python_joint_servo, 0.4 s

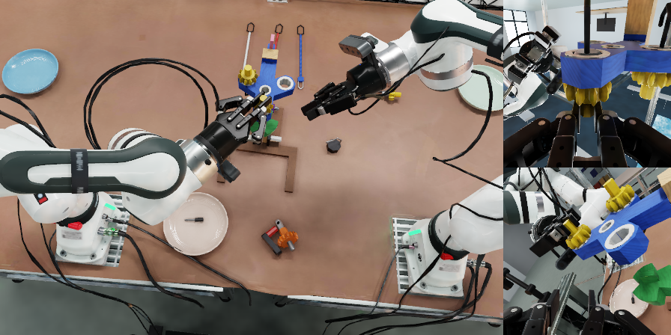R joints 39 -28 -1 -149 79 105 -74, 172 -84 427, -49 83 -28, 71 19 -68, 37. L joints -50 -38 -34 -153 108 139 40, 165 22 476, 78 -63 2, 63 78 -1, 17. Camera -283 21 1153, 39 2 -92, 8 -100 1
right.servo_j([0.689, -0.484, -0.018, -2.598, 1.373, 1.832, -1.288])
right.gripper.move(0.037)
left.servo_j([-0.875, -0.663, -0.600, -2.666, 1.885, 2.432, 0.699])
left.gripper.move(0.017)

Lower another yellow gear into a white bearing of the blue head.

right.servo_j([0.625, -0.439, -0.106, -2.601, 1.233, 1.786, -1.360])
right.gripper.move(0.036)
left.servo_j([-0.911, -0.732, -0.609, -2.710, 1.811, 2.439, 0.740])
left.gripper.move(0.032)
